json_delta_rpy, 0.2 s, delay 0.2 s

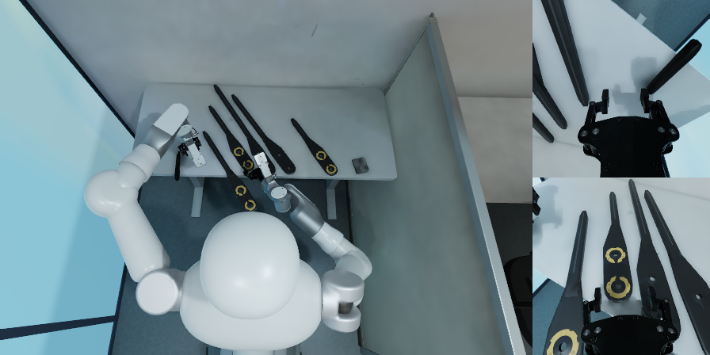R 515 38 51, 74 45 -50, 52 -85 1, 70. L 556 301 89, 8 4 -100, -58 82 -1, 46. Camera -4 -19 1202, 38 0 -93, 5 -100 2

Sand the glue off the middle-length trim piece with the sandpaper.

{"right": {"position": {"x": -0.7, "y": -58.5, "z": 0.0}, "rotation": {"roll": 0.2, "pitch": -0.4, "yaw": -1.9}}, "left": {"position": {"x": 5.5, "y": -38.2, "z": -12.5}, "rotation": {"roll": -1.9, "pitch": -1.2, "yaw": -0.1}, "grip": 0.66}}
